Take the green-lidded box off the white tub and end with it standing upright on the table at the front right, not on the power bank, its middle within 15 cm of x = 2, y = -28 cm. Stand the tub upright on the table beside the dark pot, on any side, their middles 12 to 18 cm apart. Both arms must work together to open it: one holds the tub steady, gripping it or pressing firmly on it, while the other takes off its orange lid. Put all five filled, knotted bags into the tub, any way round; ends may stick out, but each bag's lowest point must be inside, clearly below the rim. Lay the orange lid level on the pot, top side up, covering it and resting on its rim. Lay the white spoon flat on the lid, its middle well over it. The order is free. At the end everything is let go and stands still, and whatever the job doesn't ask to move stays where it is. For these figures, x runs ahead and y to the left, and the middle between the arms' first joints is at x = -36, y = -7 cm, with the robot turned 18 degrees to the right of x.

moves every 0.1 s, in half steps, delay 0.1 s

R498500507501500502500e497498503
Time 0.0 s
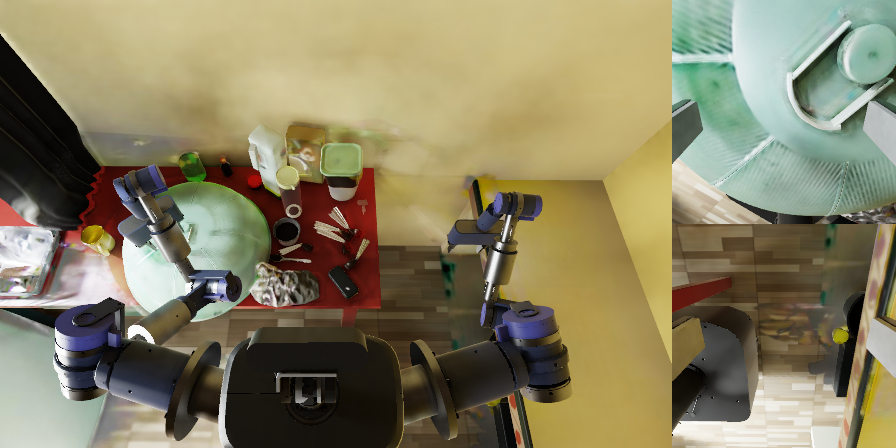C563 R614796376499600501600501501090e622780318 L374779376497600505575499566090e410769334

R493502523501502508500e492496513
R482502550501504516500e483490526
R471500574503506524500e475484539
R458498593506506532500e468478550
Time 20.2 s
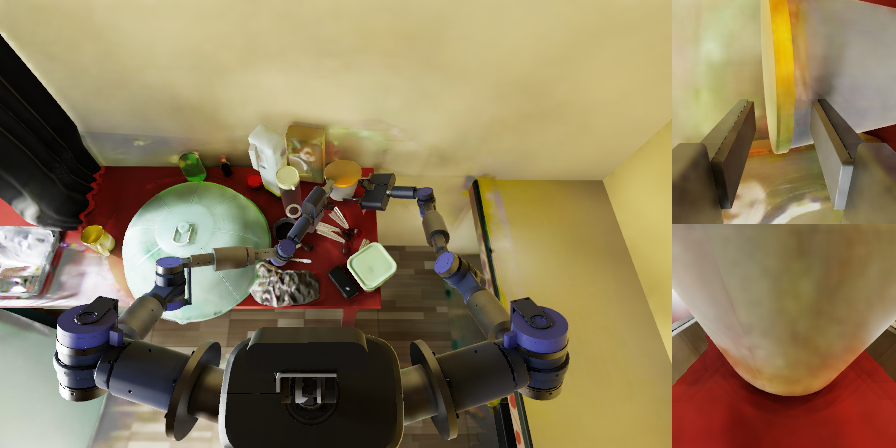C563 R519825453416544531534499594086e589758347 L503797442544518588492598484030e388761344

L502500506
L502500506
L501500504
L503500503
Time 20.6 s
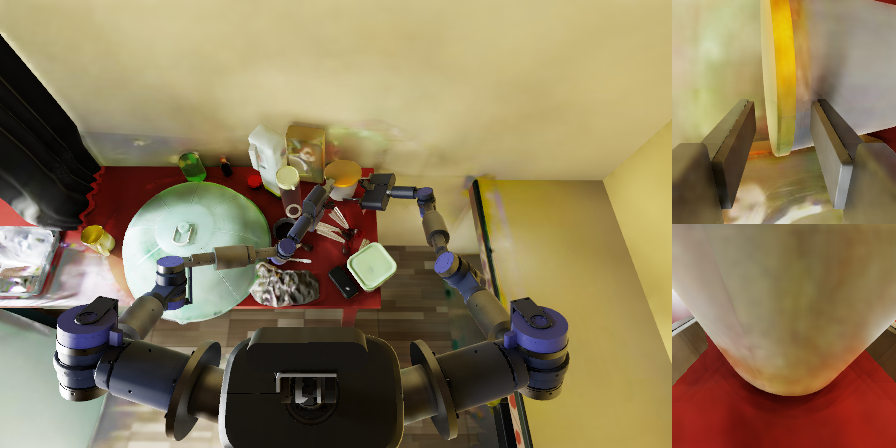C563 R519825453416544531534499594086e589758347 L504797443544518588492598484030e389761344

L503500503
L501500504
L501500504
hold
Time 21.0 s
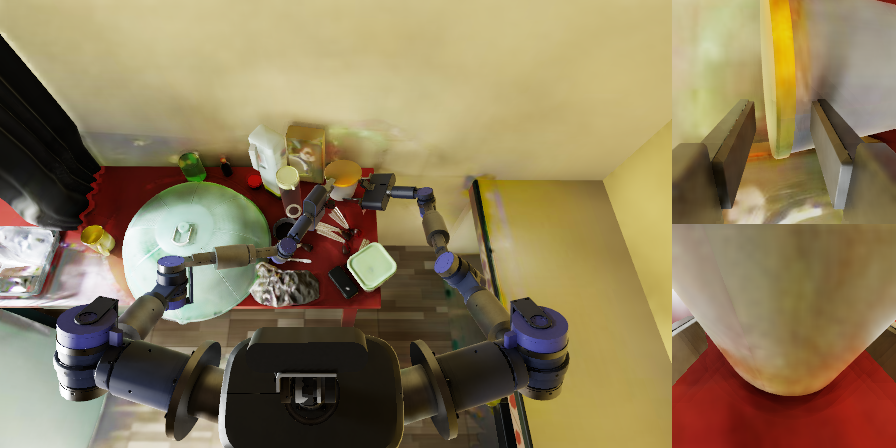C563 R519825453416544531534500594086e589758347 L504797443544518588492598484030e389761344

hold
hold
hold
L502500499500500500471
L500500500500500500471
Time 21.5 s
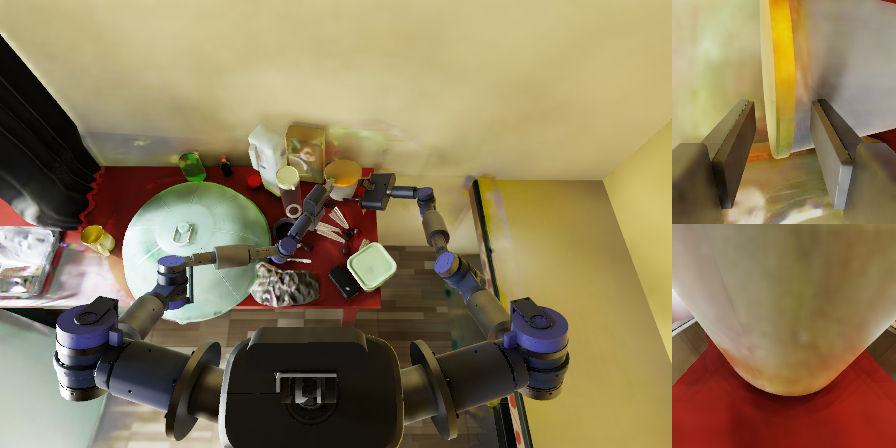C563 R519825454416544532535499594086e589758347 L504797443544518588492598484012e389761345

L500500500500500500487
L498502501500500500489
L500500500500500500489
L500500500500500500489
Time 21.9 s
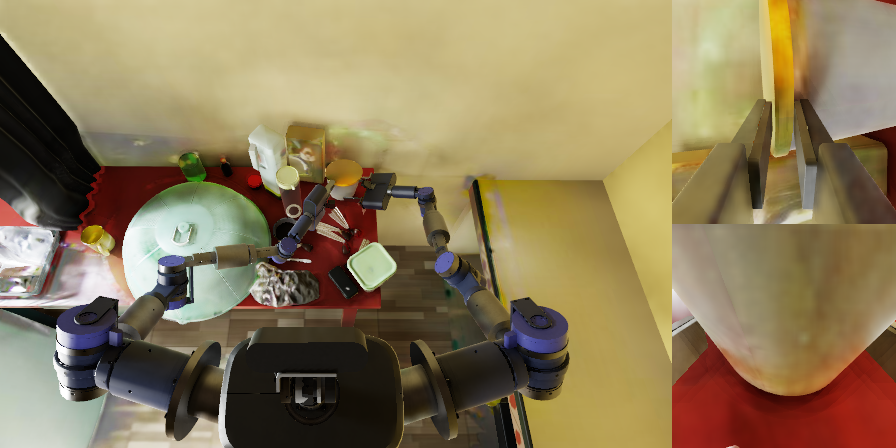C563 R520825454416544531535499594086e589758347 L504797443544518588493598484012e390761344

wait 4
L503470484500492500490
L507442468497486499490
L515440447495478497490
L513450435495470497490
